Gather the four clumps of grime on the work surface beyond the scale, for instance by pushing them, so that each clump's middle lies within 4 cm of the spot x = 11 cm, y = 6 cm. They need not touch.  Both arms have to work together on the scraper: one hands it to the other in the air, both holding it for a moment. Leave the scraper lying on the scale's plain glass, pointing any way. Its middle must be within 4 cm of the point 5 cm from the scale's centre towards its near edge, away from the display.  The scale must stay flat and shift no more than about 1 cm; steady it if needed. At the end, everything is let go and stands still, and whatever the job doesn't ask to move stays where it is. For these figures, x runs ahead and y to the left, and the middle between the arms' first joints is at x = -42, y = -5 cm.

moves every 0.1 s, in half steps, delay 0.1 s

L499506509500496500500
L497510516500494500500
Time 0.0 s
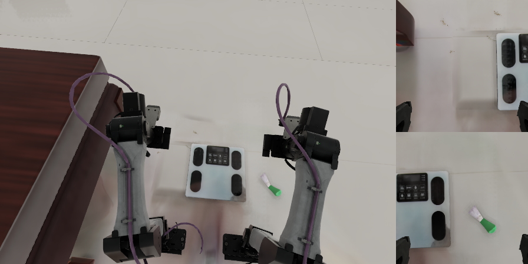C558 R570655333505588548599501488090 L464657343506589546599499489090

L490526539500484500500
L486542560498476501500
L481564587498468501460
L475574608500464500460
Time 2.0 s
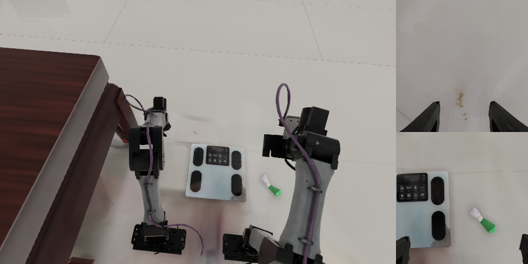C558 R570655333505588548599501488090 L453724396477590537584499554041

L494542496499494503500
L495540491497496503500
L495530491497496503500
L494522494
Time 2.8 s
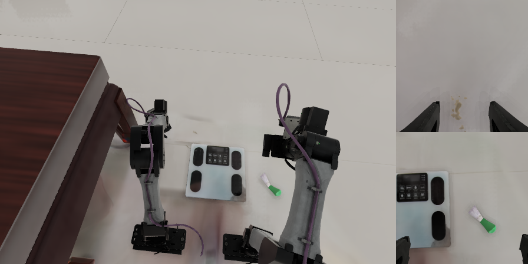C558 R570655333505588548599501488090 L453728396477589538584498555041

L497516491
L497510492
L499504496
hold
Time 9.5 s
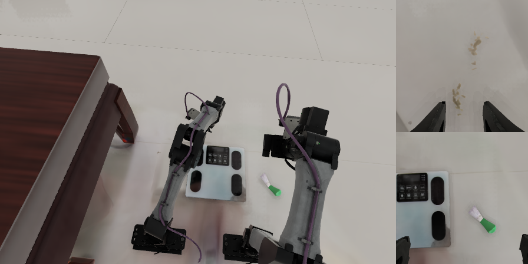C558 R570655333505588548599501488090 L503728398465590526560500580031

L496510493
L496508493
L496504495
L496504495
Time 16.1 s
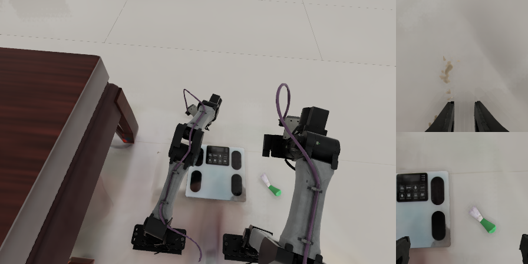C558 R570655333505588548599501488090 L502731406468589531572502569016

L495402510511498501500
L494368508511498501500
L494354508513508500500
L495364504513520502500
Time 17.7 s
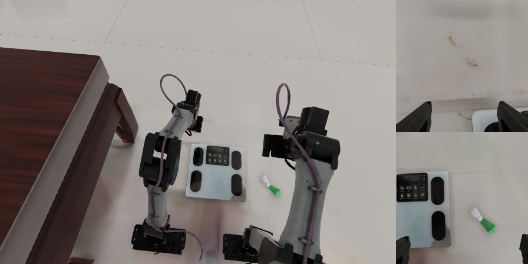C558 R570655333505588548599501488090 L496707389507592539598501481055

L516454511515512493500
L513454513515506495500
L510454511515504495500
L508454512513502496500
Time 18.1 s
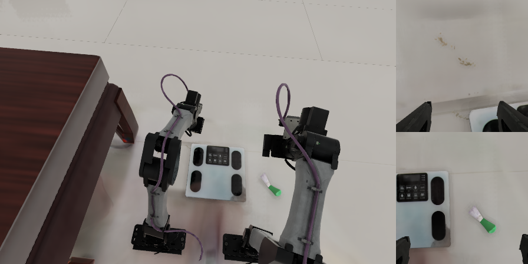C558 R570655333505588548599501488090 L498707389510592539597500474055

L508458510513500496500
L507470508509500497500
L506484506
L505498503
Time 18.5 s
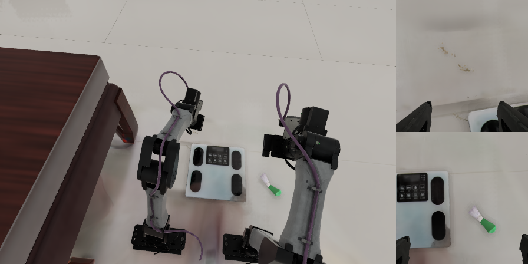C558 R570655333505588548599501488090 L498701390512589544596500474055

L504502501
hold
L502508506498484501500
L503514509498466501500
L505532520498440501477
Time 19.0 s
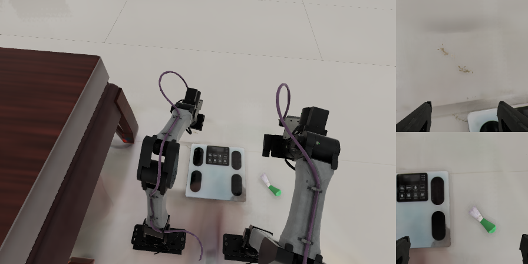C558 R570655333505588548599501488090 L499701390511589544598499478055

L506552530496420501477
L499576534494404502487
L491588530493396504500
L482588521494392506500
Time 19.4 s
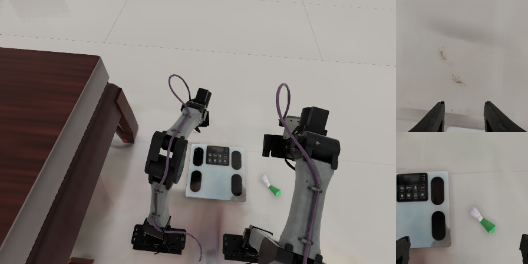C558 R570655333505588548599501488090 L504708396497589545599496514033

L478584516494390506500
L474582505494390508500
L471584495492390509500
L468576479489410512500
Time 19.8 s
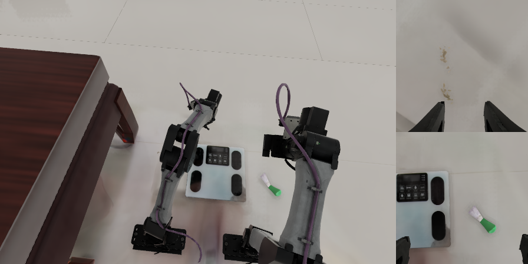C558 R570655333505588548599501488090 L505716401480590540583494555033

L464564470487430513500
L463556464488456515500
L466550469490474514500
L473550475491486516500
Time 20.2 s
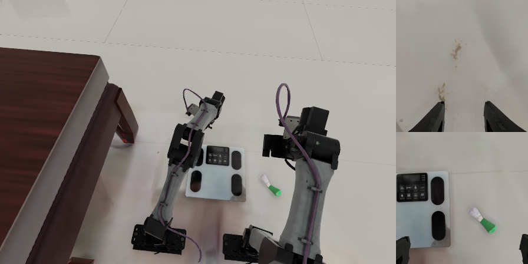C558 R570655333505588548599501488090 L505723401471591531561493579033

L475554477489492516500
L475552477489494516500
L475548477489496516500
L475544477489496516500
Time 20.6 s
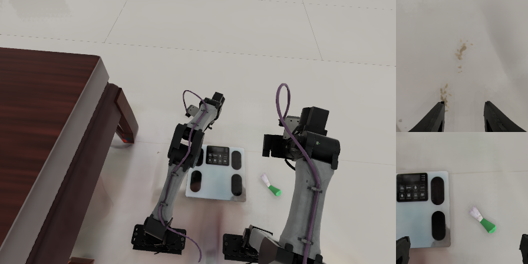C558 R570655333505588548599501488090 L504724401470591530560493580033

L478540478488496515500
L478540478488496515500
L478538480488498515500
L481534481490498514500
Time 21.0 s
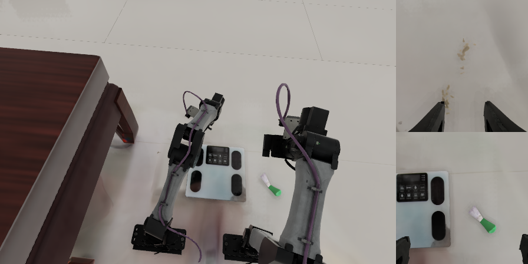C558 R570655333505588548599501488090 L504726400468590529559495581033

L484522484493498511500
L490508489496500506500
L496500493
hold
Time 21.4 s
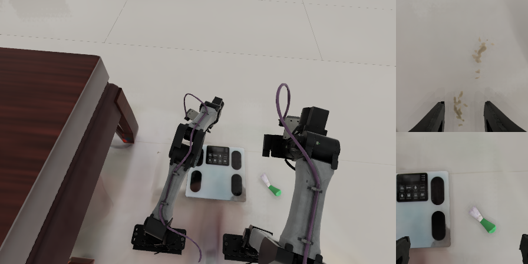C558 R570655333505588548599501488090 L501730398464590526558501581033

L500496500
L501494502
L503494501
L501494502
L501494502
L503494501
L503494501
L503494501
L503494501
L501494504
L503494503
L503494503
L503494503
L503494503
L501500504
L500506506
L501514502497500499500
L503522495495500497500
L503530491492500496500
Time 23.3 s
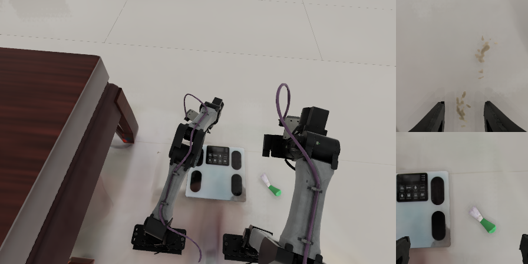C558 R570655333505588548599501488090 L501730398463590525559501581033

L504538486489500498500
L504546482487500498495
L503554478484500497495
L501552478485500499478
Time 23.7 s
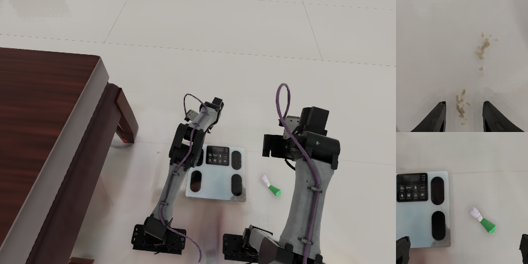C558 R570655333505588548599501488090 L502731397465590524559501581028

L499552479485500501481
L498548482487500500491
L496546482488500502500
L494500494497498503500
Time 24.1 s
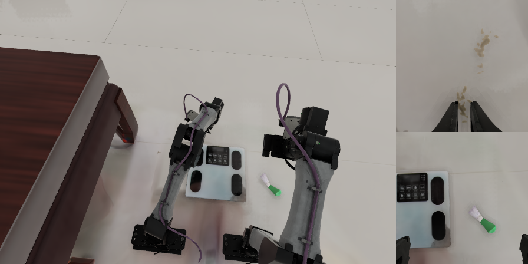C558 R570655333505588548599501488090 L502731397466591524559501581010

L493452504506498504500
L479440511506504504500
L465430520506512504500
L442442534507520502500
L415468541505522503500
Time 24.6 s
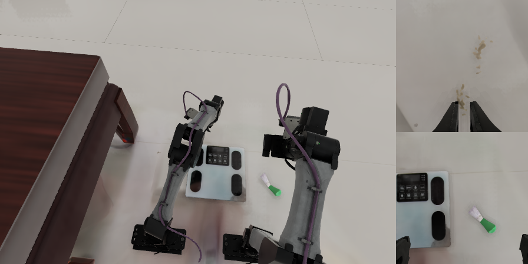C558 R570655333505588548599501488090 L500723399466590527563500577009

L425508534503522503500
L453534529501522502500
L490540520502518499500
L511532520505514496500
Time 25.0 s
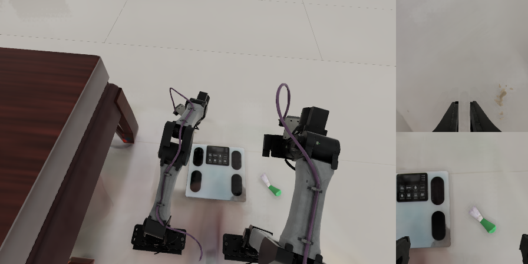C558 R570655333505588548599501488090 L487726401466590528569504572009

L512528517505508496500
L510528511503504495500
L509524508
L508524504
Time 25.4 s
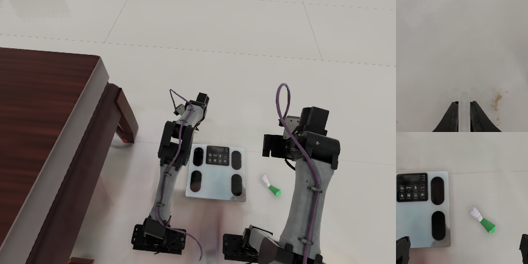C558 R570655333505588548599501488090 L488727403467589531571501570009

L506524500
L504524501
L504524501
L504522501
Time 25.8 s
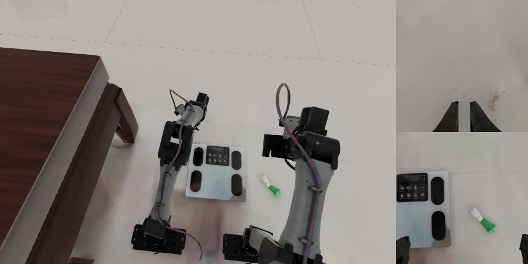C558 R570655333505588548599501488090 L489727403468589532571500570009

L501522497
L501520496
L499518496
L499510498
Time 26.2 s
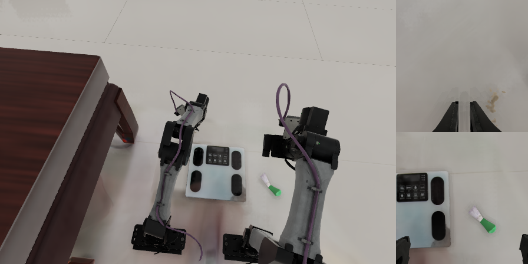C558 R570655333505588548599501488090 L489730403469590531571501570009

hold
hold
L501496502
L501496502
L501496502
L501496502
L501496502
L501496502
L501496502
L501496502
L501496502
L501496502
L501496502
L501496502
L501496502
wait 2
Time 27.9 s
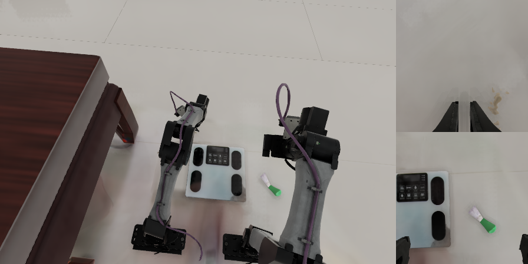C558 R570655333505588548599501488090 L489730403469590531571501570009

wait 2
L500498500500500500509
L500496500500500500509
L500490500500500500505
L500486500
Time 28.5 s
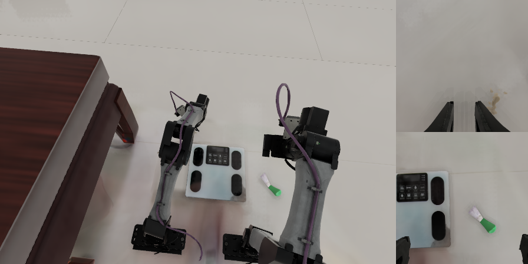C558 R570655333505588548599501488090 L489730403469590531571501570017

L500460500
L499436498
L501424496502516499500
L501418489502532499500
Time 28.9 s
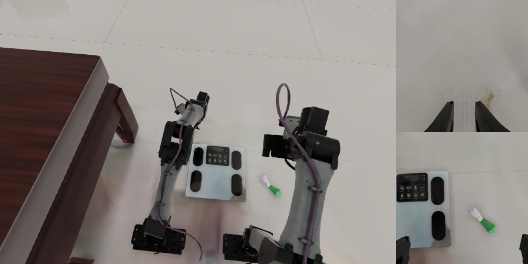C558 R570655333505588548599501488090 L490725404469590531572501569017

L503410478503560501538
L507402472504580499538
L514404468508596497521
L517410469509602495500
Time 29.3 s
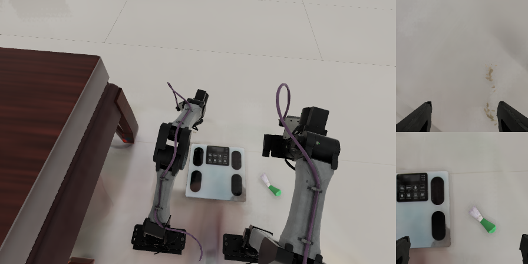C558 R570655333505588548599501488090 L490716398477591535588504548055

L518422466511606496500
L521432463511608494500
L521448470511588494500
L522456478511568494500
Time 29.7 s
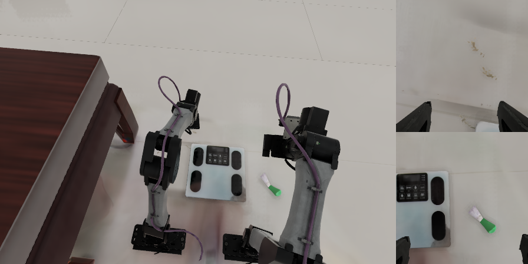C558 R570655333505588548599501488090 L491706391497591541600502502056

L518470492511544494500
L514478497509526495500
L507482502509514495500
L503482503508508493500
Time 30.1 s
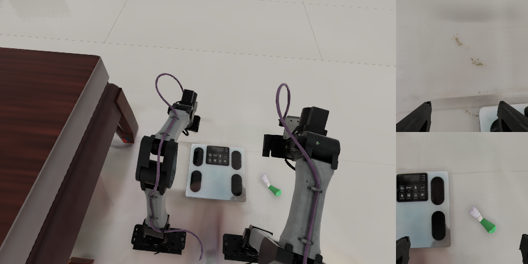C558 R570655333505588548599501488090 L493704389506591542598502481056

L501482502508506493500
L501482502508504493500
L499482503507502496500
L502482506507500496500
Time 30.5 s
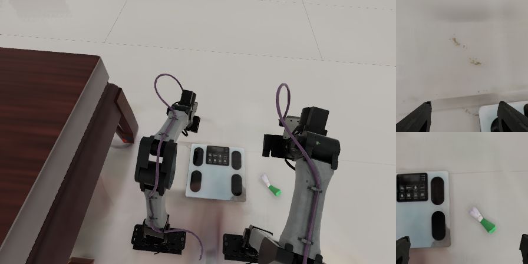C558 R570655333505588548599501488090 L493702388509590543598501478056

L501490504
hold
L499504498
L499504498
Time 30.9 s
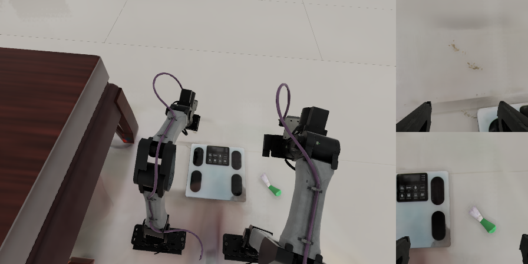C558 R570655333505588548599501488090 L494701389511589545597500478056

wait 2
L501508504498482501500
L505514509500462500500
L511530520500434500476
L519546532503412501476
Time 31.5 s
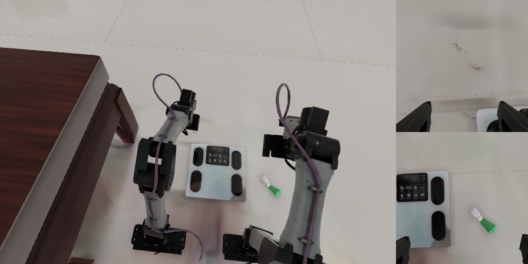C558 R570655333505588548599501488090 L494701389506588546600498490045

L520566542503396503487
L512574542503384503500
L499576534504378505500
L492576526503376508500
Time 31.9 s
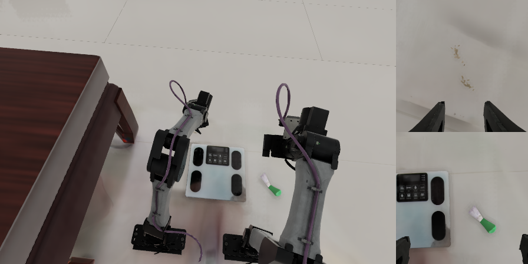C558 R570655333505588548599501488090 L501711397486588545593496537032

L485578511501376510500
L480582496498378513500
L475572475494402515500
L470558462491426518500
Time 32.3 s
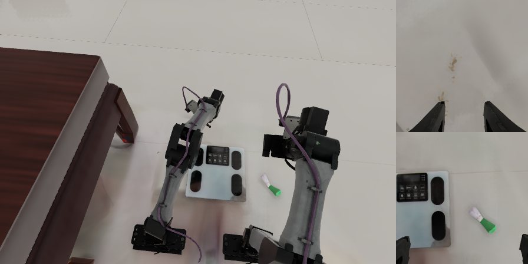C558 R570655333505588548599501488090 L503721405466588534559491580032

L467546452489454518500
L473542463491472518500
L479542469491486516500
L483546474489492516500
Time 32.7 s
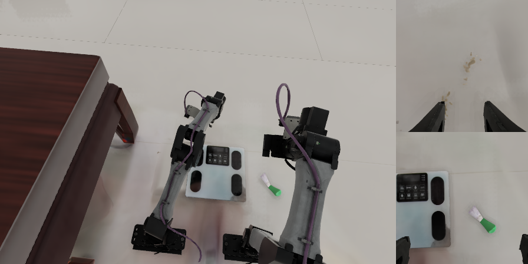C558 R570655333505588548599501488090 L501723402460588527543492590032

L483546474487496517500
L483544474487498517500
L483536476489500516500
L484532478489500516500
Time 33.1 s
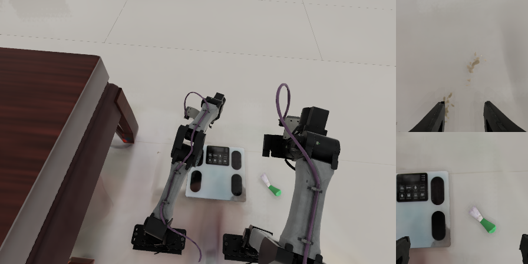C558 R570655333505588548599501488090 L501725401459588526542493591032

L485530480491500516500
L485524482491500516500
L488524483492500513500
L492522484491500510500
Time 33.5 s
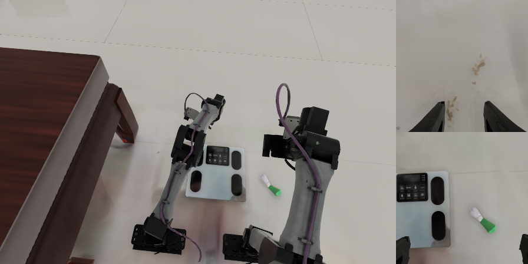C558 R570655333505588548599501488090 L500727400456587525542495591032

L494510489496500506500
L496500495
L500494500
L500494500
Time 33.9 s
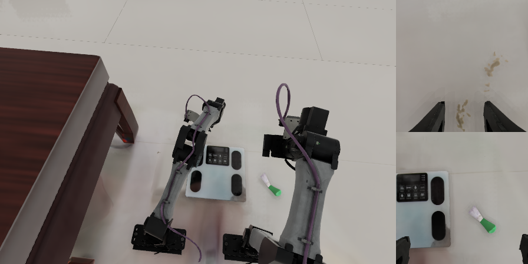C558 R570655333505588548599501488090 L499730399453586522542500591032

L502496499
L502496499
L503494501
L503492503
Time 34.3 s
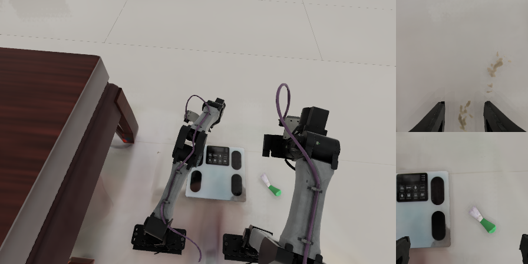C558 R570655333505588548599501488090 L499730398453586521542501591032

L503492503
L503492503
L503492503
L503492503
L501492504
L501492504
L501492504
L501492504
L501492504
L504500505
L506506506
L505516503497500497500
L506524498494500496500
L508532493492500494500
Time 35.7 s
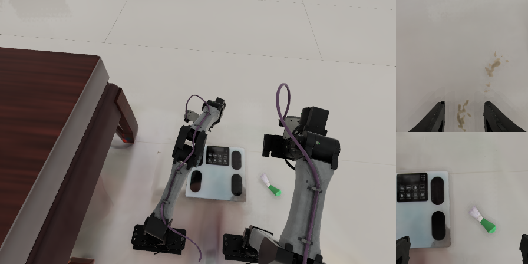C558 R570655333505588548599501488090 L499729399453586522542499591032

L508542487488500496500
L507550483485500494495
L506558481484500495495
L504556482484500497479
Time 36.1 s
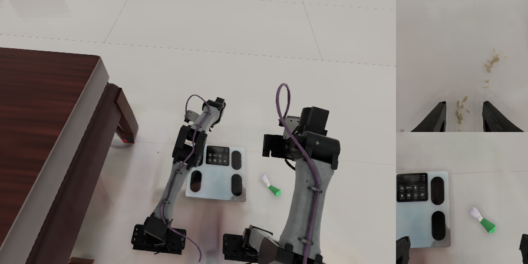C558 R570655333505588548599501488090 L500730398455587521542499591029

L502556482485500499481
L499550485487500500490
L500548487488500502500
L500548487490500501500
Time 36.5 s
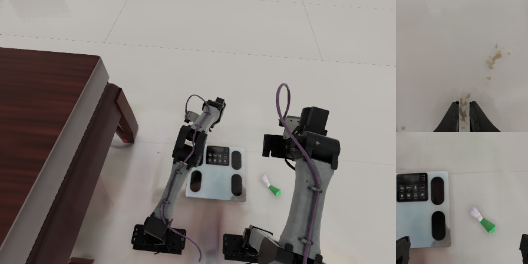C558 R570655333505588548599501488090 L501730398456588520542500591008

L500548487490500501500
L500548487490500501500
L500548487490500501500
L498548488490500501500
L498548488490500501500
L498546488490500501500
L500546487489500499500
L502544487489500498500
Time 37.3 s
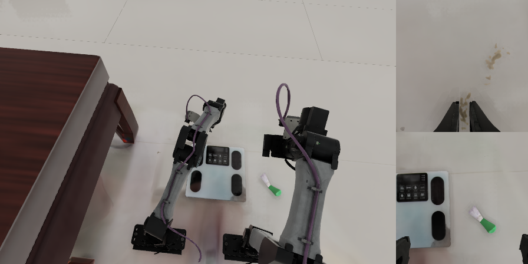C558 R570655333505588548599501488090 L501731398454586521543501590008

L502544487489500498500
L502544487489500498500
L500524494494500500500
L497504499498500501500
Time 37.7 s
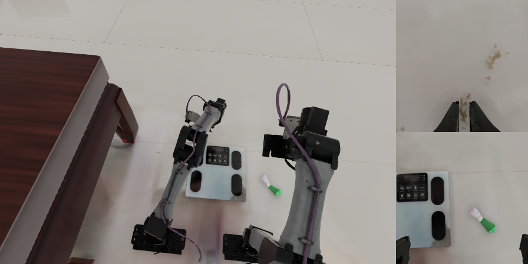C558 R570655333505588548599501488090 L501731398454586521543501590008

L498484501501500502506
L497464505505500503506
L490458508504498499520
L483450512504494494516
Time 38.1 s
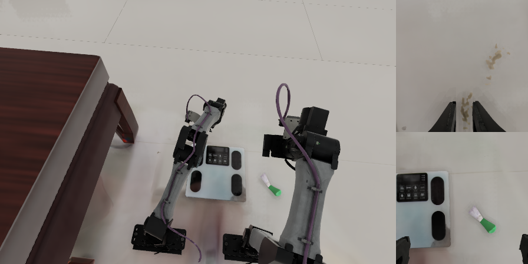C558 R570655333505588548599501488090 L500730398454586520543501590021

L485454511504496494509
L486464509503496497500
L489480504501498497500
L494488502501498496500
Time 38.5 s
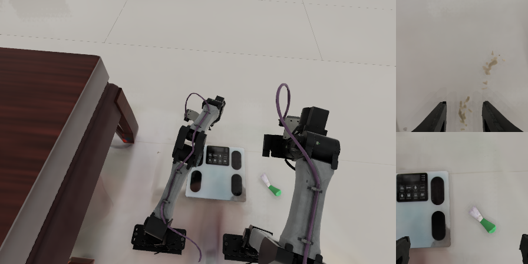C558 R570655333505588548599501488090 L499728399455587520542500591030

L498494501500498494500
L498502501500498494500
L496500501
L494496502
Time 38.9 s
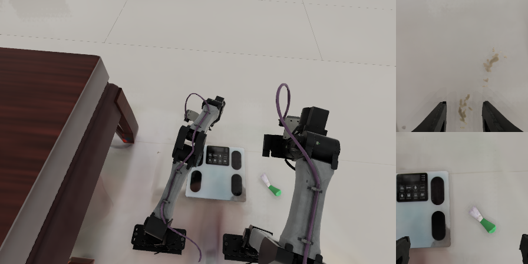C558 R570655333505588548599501488090 L500730398457588519542500591030

L493490504
L491490503
L491490503
L491490503
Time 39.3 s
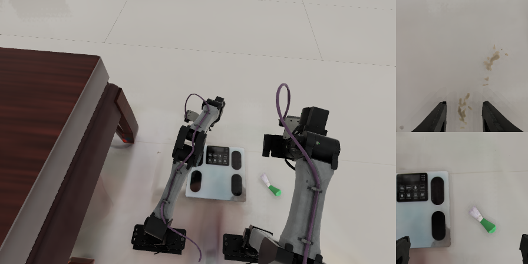C558 R570655333505588548599501488090 L500730398457588519542500591030

L491488503
L495488504
L499488503
L503486501
